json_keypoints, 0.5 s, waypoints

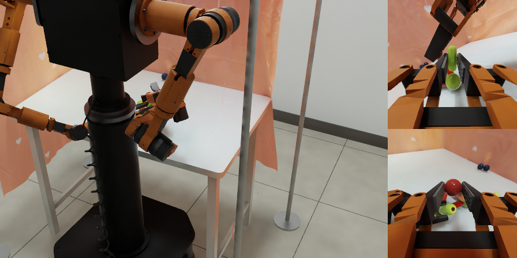R 377 96 88, 56 69 -46, 80 -59 8, 34. L 338 84 62, 90 -43 0, -39 -83 -39, 17. Camera -1054 -867 1056, 74 39 -55, 47 -88 0
{"right": {"points": [310.0, 13.5, 143.4, 355.4, 112.1, 85.5, 398.4, 80.3, 90.0]}, "left": {"points": [229.1, 134.9, 62.1, 330.2, 68.2, 54.7, 344.9, 99.1, 69.1]}}

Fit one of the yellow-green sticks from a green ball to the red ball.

{"right": {"points": [310.0, 13.4, 143.3, 357.6, 110.2, 85.5, 396.2, 81.7, 89.6]}, "left": {"points": [229.3, 136.4, 57.8, 331.5, 71.7, 52.0, 344.0, 98.4, 64.5]}}
